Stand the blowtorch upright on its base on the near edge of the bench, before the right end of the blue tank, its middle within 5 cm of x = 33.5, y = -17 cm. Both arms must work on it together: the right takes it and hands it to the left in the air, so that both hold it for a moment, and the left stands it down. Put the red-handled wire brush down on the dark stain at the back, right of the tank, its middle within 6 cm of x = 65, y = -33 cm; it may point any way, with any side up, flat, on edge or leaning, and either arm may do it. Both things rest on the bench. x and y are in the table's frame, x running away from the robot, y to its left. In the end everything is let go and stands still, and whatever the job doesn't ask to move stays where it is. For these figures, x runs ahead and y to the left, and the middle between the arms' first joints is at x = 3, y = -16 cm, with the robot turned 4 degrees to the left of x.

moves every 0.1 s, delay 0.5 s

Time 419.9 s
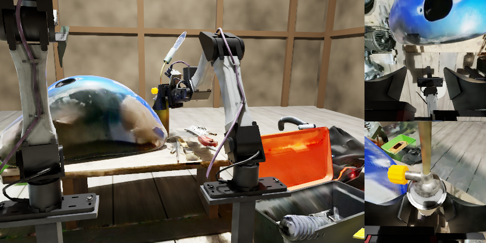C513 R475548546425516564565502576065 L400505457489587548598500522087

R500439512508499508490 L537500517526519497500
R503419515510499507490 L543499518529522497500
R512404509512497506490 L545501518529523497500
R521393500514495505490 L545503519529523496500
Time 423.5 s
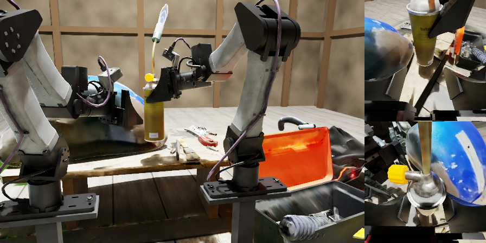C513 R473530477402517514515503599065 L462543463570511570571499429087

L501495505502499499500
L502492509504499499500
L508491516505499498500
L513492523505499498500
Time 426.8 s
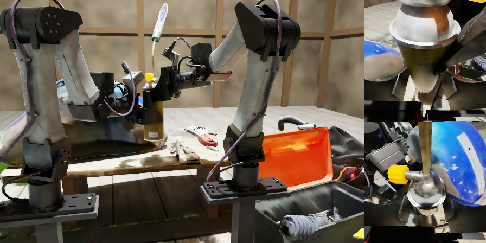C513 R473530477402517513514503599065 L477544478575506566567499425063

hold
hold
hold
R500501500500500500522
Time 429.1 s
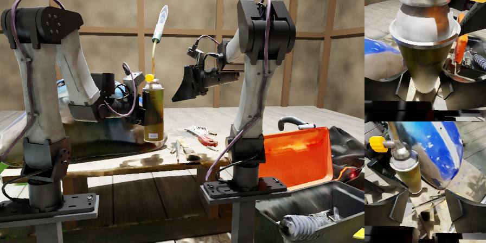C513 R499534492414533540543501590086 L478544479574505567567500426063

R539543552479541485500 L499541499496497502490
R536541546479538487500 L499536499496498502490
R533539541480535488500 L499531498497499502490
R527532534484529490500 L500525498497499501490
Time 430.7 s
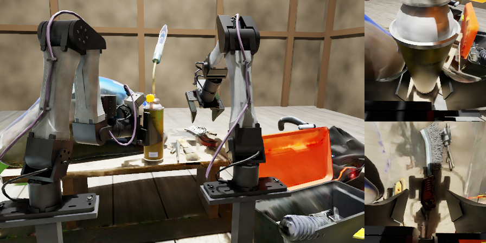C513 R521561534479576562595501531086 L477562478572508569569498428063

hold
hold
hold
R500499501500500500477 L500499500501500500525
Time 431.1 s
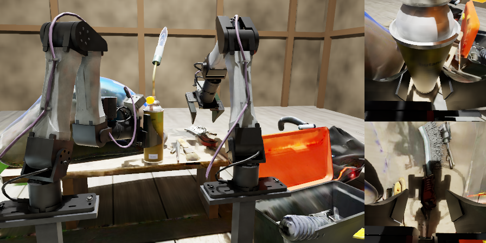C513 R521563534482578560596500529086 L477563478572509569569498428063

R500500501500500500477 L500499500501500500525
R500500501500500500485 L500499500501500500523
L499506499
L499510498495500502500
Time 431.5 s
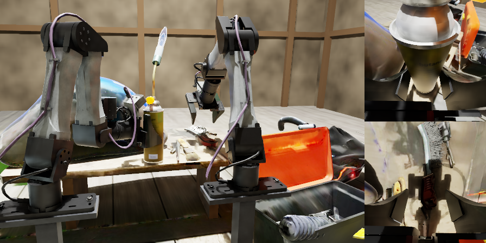C513 R521563534482578560596500528082 L477563478572508569570498428064

L499511498495500502500
L499512498494500502500
R500501503501500500500 L497516494492501503500
R500502505502500500500 L495519490490501505500
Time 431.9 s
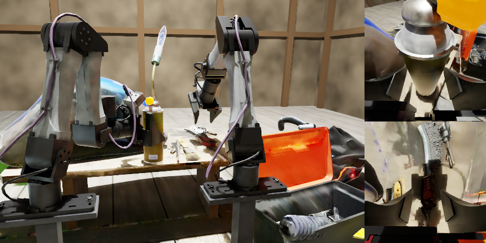C513 R521563534482578560596500528063 L477559478572503569569501428087

R500508508503500500500 L489524481486502507500
R500513511505500501500 L483528472481502509500
R500521512505500501500 L476527463476503511500
R501528511505500501500 L470528457472502513500
R502534507503500500500 L470521456471502514500
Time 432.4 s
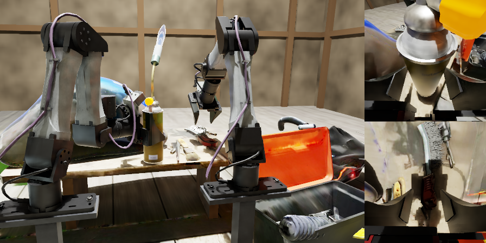C513 R521564534482579559596501528063 L477560478572504569569501428087

R502534505 L472518455470503514500
R502528504502500500500 L478511463474502512500
R503522503 L481502472479502510500
R503516502502500500500 L488493484487501507500
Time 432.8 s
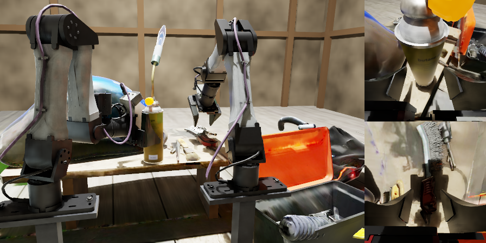C513 R521570536482578560596500528063 L471558471571514569570501428087

R503513500501500500500 L492490492492501504500
R502510500 L496502492491501502500
R502507499 L496507492490501501500
R502505500 L496507492491501501500
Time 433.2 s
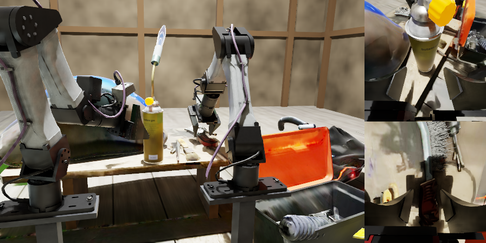C513 R521579537482579559596501528063 L465551466568525568570503429087

R502504500 L497505493492501501500
R502504500 L498504493492501501500
R502504500 L498503493493501500500
R501504499 L498504493493501500500
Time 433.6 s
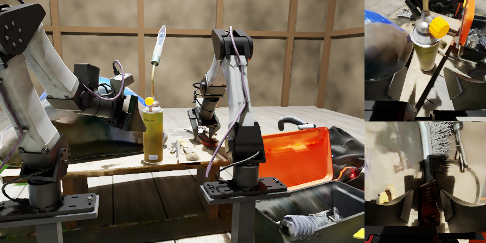C513 R521581537482579558596501528063 L464549466568527568570503429087

R501503499 L498508492493501501500
L500510492493501501500
R501502498 L500510493494501501500
R501502498 L500507495496500500500
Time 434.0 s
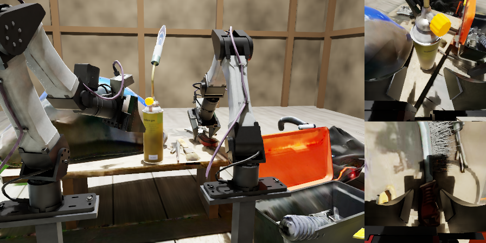C513 R521581537482579559596500528063 L464548466568528568570503429087

R501502497 L500504498
R501502497 L500502499
R501502497
R501502497
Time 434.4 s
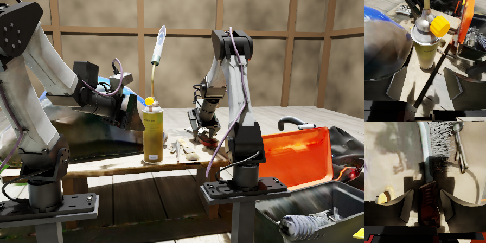C513 R521581537482578560596500528063 L464550464568531566570500428087

R501502497
R501502497
R501502497499500500460
R501502498499500500460
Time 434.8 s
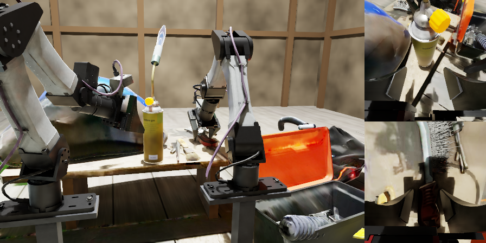C513 R521581537482578561596500528063 L464550464568532566569499428087

R500502497498499500460
R498502497498499500463
R499502497498499500463
R499502497498499500463
R499497497
R499492497
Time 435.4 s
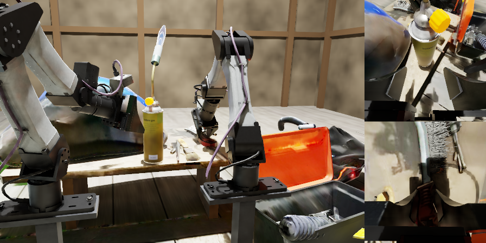C513 R522581537482577561596500528037 L464550464568532566569499428087

R498477498
R497462499
R482455515500498500490
R466449532503496500490
R457461547506496501490
R450486549506496501490
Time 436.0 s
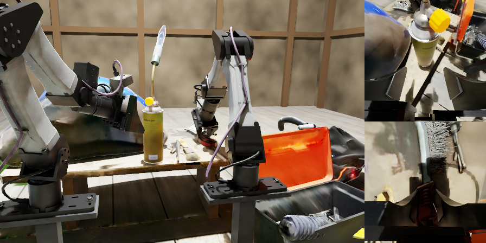C513 R522581537483578560596500528037 L464551464568532566569499428087

R467513530
R484524516
R496514512503503501490
R498501517507504502490
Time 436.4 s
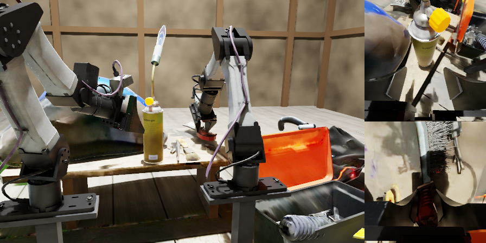C513 R516571543480579557595500532037 L464551464568532566570499428087

R498499517508504502490
R498500517508504502490
R498499516507503502490
R498499515506503502490
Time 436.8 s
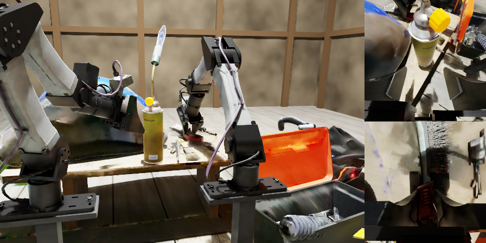C513 R507581546478583552593501537037 L464551464568532566570499428087

R498499514506503501490
R498499514506503501490
R498499514506503501490
R498499514506503501490
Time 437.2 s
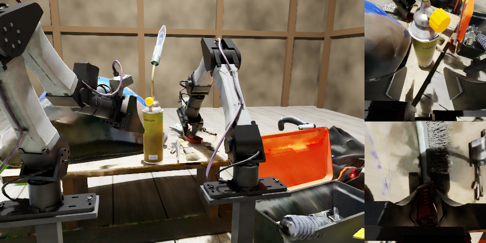C513 R507581547478582554593501536037 L464551464568532566570499428087

R498499513505503501490
R499499510504502501490
R499499507503502501490
R499500504
R499500502
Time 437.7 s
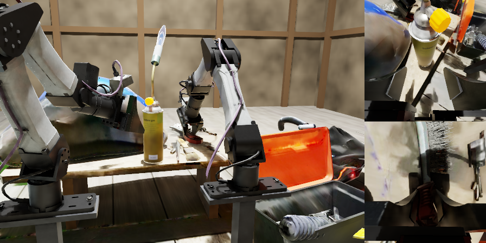C513 R507581548479581555593501536037 L463551464568532566570499428087

hold
hold
hold
hold
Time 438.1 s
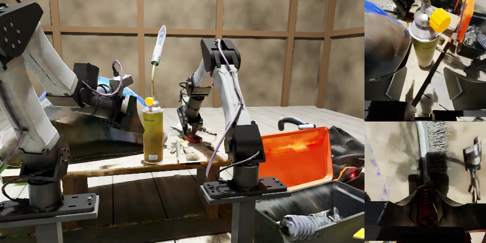C513 R507581550479579558594500533037 L463551464568532566570499428087

R500500499499499500531
R500500499499499500531
R500500499499499500528
R500500497
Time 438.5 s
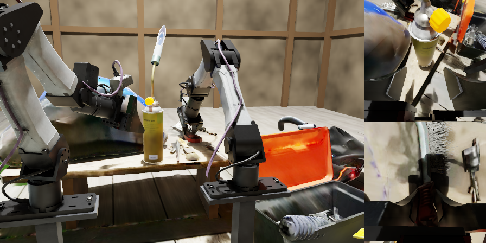C513 R507581551479578559594500533037 L463551464568532566570499428087

R500500497
R500500497
R500500497
R500495495
R501489493500499500500
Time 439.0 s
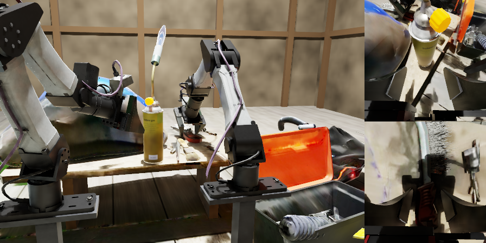C513 R506581551479578559594500533067 L463551464568532566570499428087

R503473486501499501500
R505458480503499502500
R507445478505500502500
R506432484508500503500
R504432494511500503500
R503441498510500503500
R502459498507500503500
R502472497505500502500
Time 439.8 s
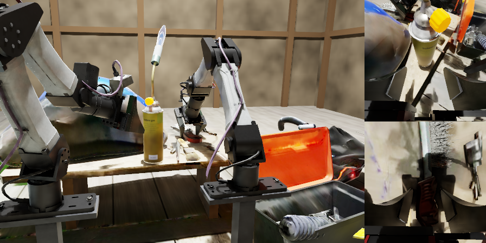C513 R508578544480579557594501533067 L463551464568532566570499428087

R502475497504500502500
R501474499505499502500
R501471500506499502500
R501471501506499502500
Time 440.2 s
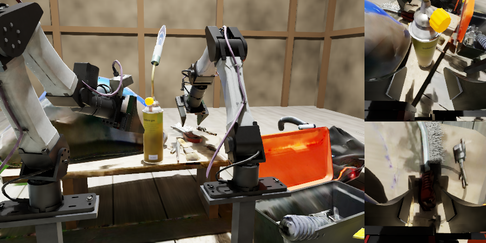C513 R508567544479575562594500533067 L463551464568532566570499428087

R500473501506500502500
R499478502505499502500
R499489501
hold
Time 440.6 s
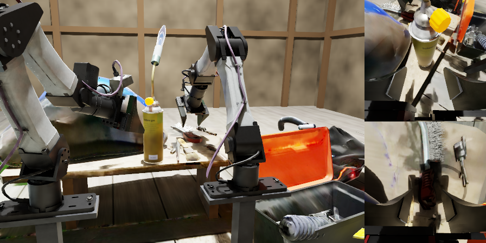C513 R509567543479576561594500533067 L463551464568532566570499428087

R500503500
R500503501
R500502501
R500502501
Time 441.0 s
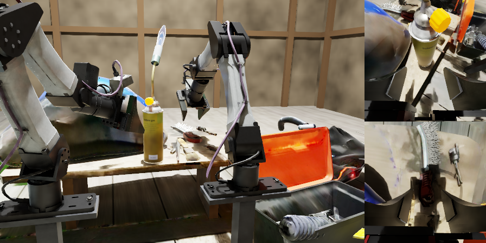C513 R509560544477573565594500533067 L463551464568532566570499428087

R500502501
R500502502
R500501502
R500501502
R500501502
R500501502
R500501502
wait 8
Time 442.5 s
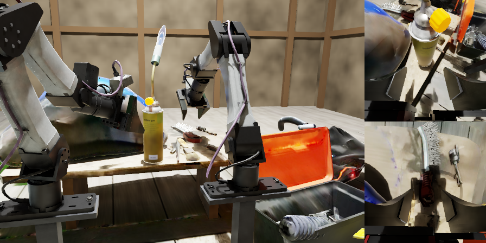C513 R509561544477572565594500534067 L463551464568532566570499428087

done
